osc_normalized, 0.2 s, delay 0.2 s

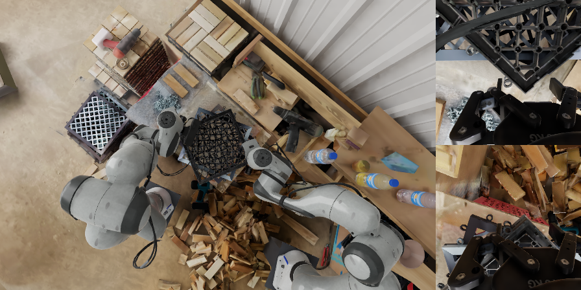R 384 37 40, 0 0 -100, -100 -4 0, 82. L 367 420 43, 0 0 -100, -100 -4 0, 82. Camera 283 176 1282, 8 3 -100, 41 -91 0

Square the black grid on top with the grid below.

[-0.002, 0.003, 0.000, 0.000, -0.001, -0.001, -0.85, -0.001, -0.001, -0.003, 0.000, 0.000, 0.000, -0.86]
